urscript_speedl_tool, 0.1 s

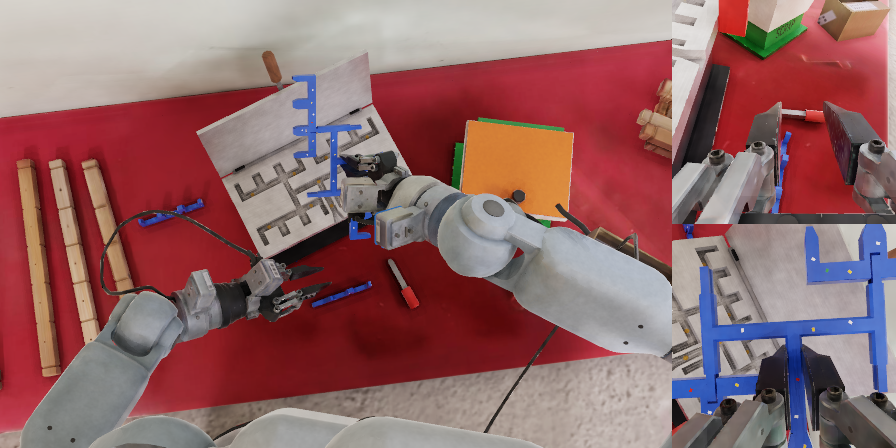R 12 1112 323, -53 67 52, 1 -61 79, 10. L -24 1252 167, 85 44 30, 44 -26 -86, 27. Camera 1431, 0 98 20, 100 0 0

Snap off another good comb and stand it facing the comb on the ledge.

speedl(in_tool([0.000, 0.000, 0.000, 0.00, 0.00, 0.00]), a=5) # right
rq_move(255) # right
speedl(in_tool([0.229, -0.056, -0.140, -0.07, 0.90, -0.71]), a=5) # left
rq_move(185) # left
